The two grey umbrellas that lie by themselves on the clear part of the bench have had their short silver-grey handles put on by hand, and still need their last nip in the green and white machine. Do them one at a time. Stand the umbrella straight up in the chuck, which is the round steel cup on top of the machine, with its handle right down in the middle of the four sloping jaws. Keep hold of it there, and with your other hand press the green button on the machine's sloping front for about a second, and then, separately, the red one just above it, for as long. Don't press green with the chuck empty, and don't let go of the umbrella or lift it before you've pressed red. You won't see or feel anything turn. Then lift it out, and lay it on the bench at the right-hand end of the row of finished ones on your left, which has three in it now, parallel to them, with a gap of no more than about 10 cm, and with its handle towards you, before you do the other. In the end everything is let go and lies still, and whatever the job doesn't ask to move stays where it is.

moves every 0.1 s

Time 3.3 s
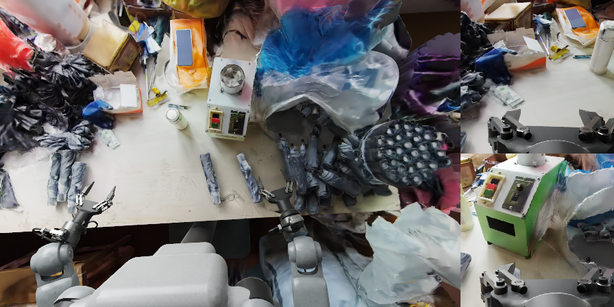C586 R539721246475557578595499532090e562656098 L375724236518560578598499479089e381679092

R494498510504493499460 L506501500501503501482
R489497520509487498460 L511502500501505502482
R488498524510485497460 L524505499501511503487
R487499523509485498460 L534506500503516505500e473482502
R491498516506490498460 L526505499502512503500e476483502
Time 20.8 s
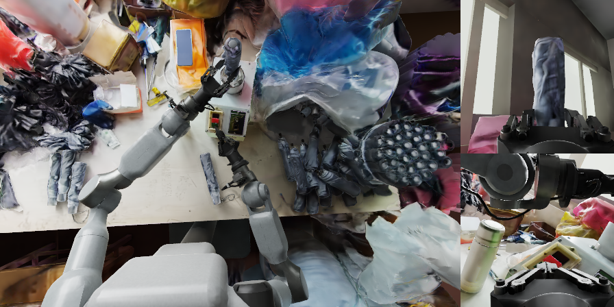C586 R485719293450518585573457553000e553708141 L505670335570464562566502425046e390692225

R499498500e494503499 L499509502
Re495502499 L498509502
L498508502
L498508502
L498507502
L499506502
L499505502
L498505502
L498505502
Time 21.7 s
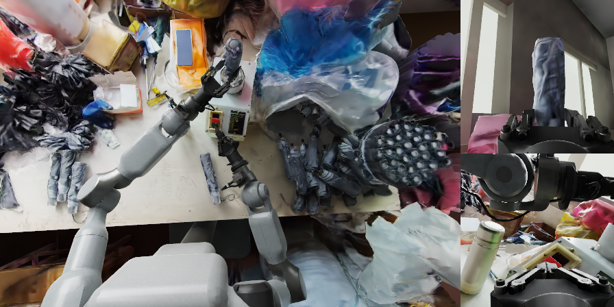C586 R485718293450517585573457553000e551709141 L505671335571465561566503425046e390692226

L498504502
L498504502
L498505502
L498505502
L499504502
L499504502
L498504502
R501509507 L498504502
R503518513 L499504502
R502516510e488508506 L499504502
R501508504e489505501 L498504502
R503508501 L498504502
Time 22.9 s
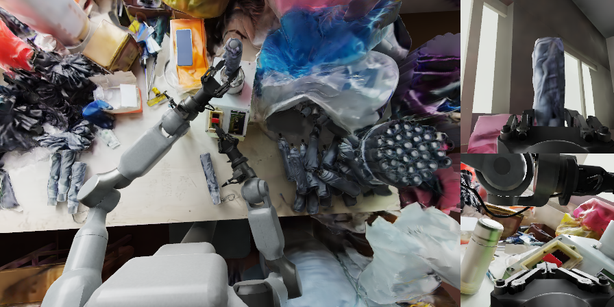C586 R484721296449516584573457553000e549711142 L505671335571465561566503425046e390692226

R503508501 L499504502
R503508501 L499504502
R503508501 L499504502
R503508501 L499504502
R503508501 L499504502
R503508501 L499504502
R503508501 L499504502
R502499495 L499504502
R502491489 L499504502
R502485500 L499504501e495494504
R503484514e490509513 L499504501e494493505
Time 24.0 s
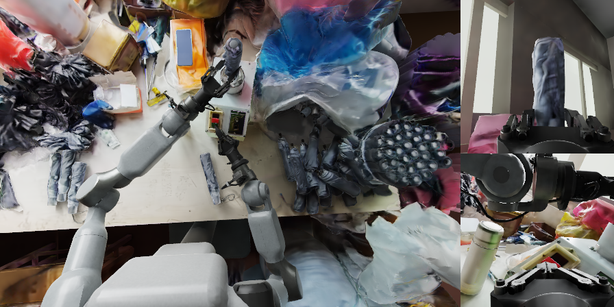C586 R485718295449518584573457553000e548711141 L505671335570465562567502425046e389691226

R505497520e485512516 L499504501
R505511519 L498504502
R503514510 L498504502
R501508504 L498504501
R502508501 L498504501
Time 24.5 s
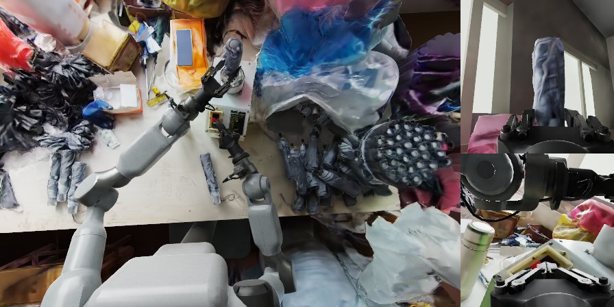C586 R485718300449516584573456552000e545713146 L505671335571465562566503425046e388690227

R502508501 L498504502
R502508501 L498504502
R502508501 L498504501
R502508501 L498504501
R502508501 L498504502
R502508501 L498504502
R502508501 L498504501
R501498494 L498504501
R500488488 L498504502
R509488485499497499500 L498489502
R519494487499494499500e516491492 L498474501e491488507
R527501490499494498500e519490495 L498463500e490486509
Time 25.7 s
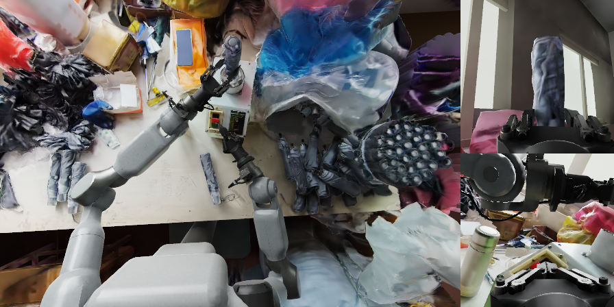C586 R489714295444518581570457557000e549711143 L505669336571469563567502426046e386688228

R531501488499492498500 L496457496
R535503485498490498500 L494460493
R535504488498492497500 L495466490
R534504487498492497500 L499473491
R534504484499490498500 L502481493
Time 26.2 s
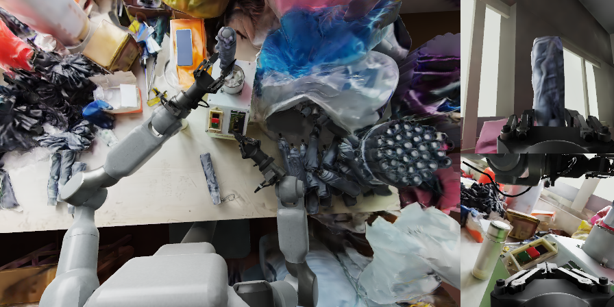C586 R503713287431519570558458569000e562703142 L501659336570468564568503426046e381685228

R535505487499491497500 L503486494501501498490
R535507486498491497500 L490485487498499501490
R534505483498489497500 L477483479495497503490
R533506486498491497500 L475484478495497503490
R521504495498496498500 L479490475495498502490
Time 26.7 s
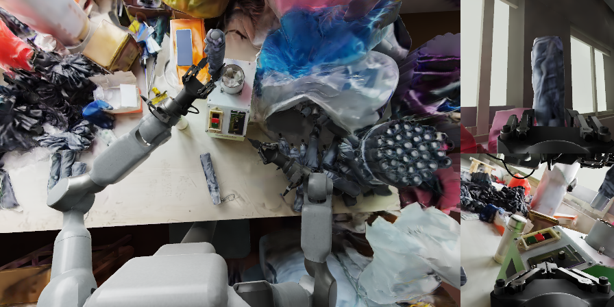C586 R517715280421523557544457579000e572696144 L492658330568478570572500430046e371684224

R508502500 L477496474494498503490
L477499477495498503490
L478499478496498503490
L478504478495498503490
L479504480496498502490e482504481
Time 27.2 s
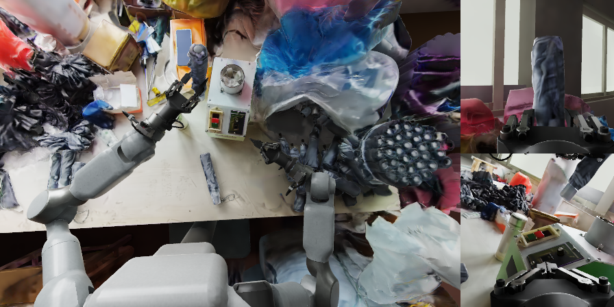C586 R518715280421524556544458579000e573695145 L478663321565492576576498435046e357682215

L480506480496498502490e484505480
L478509480495498503490
L480508483496498502490
L481507482496498502490
L480512481495498503490
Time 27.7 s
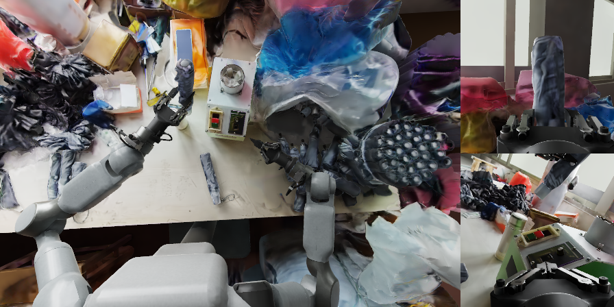C586 R518715280421524556544458579000e573695145 L467672313561504580580496440046e349682205

L480509483496498503490
L481509482496498502490
L479511481495498503490e485499478
L481510483496498503490e488500479
L481508483496498502490
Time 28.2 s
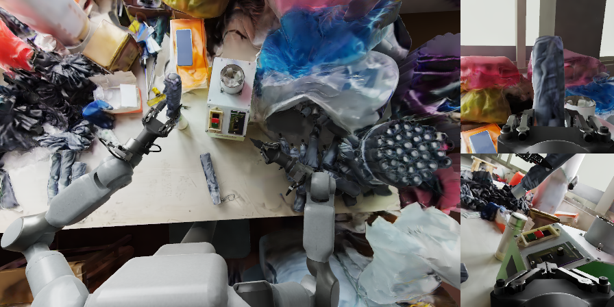C586 R518715280421524556544458579000e573695145 L455680306556515582583496444046e341680195

L479511482495498502490
L480510484496498503490
L480510483496498503490
L478510482495497503490
L479511483495497503490
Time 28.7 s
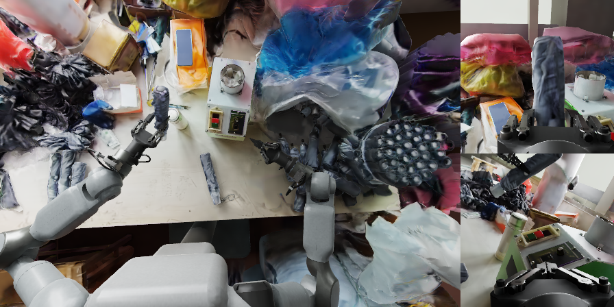C586 R518715280421524556544458579000e573695145 L442689298549528583586496450046e333674185

L480509483495498503490
L478511482495497504490
L480509484496497503490
L482510483495498503490
L478512483494498504490
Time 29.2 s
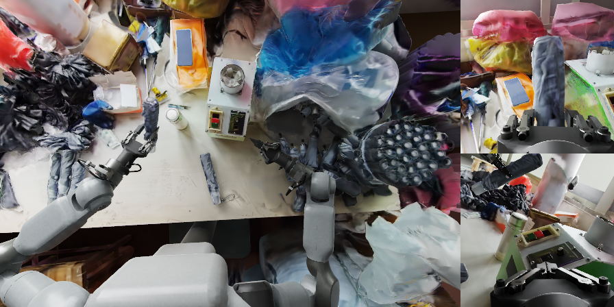C586 R518715280421524556544458579000e573695145 L430698290542540581589497455046e327665176

L480510484495498503490
L480510484495497503490
L479511483495497503490
L481510485496498503490
L481511485495497503490
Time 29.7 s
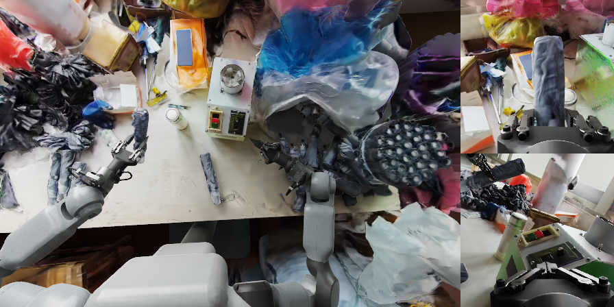C586 R518715280421524556544458579000e573695145 L417706282534551579592499461046e323655168

L479513484494497504490
L481512485495498504490
L481513485495497504490
L479515483494497503490
L481514484494498503490
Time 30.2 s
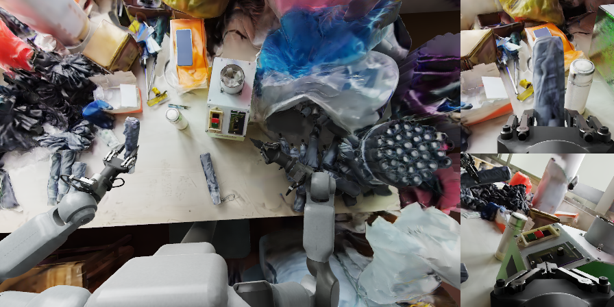C586 R518715280421524556544458579000e573695145 L405714274525562574594502467046e321646163

L480514485495497504490
L479515483494497504490
L479514483494497503490
L479514484494497503490
L478515484494497504490
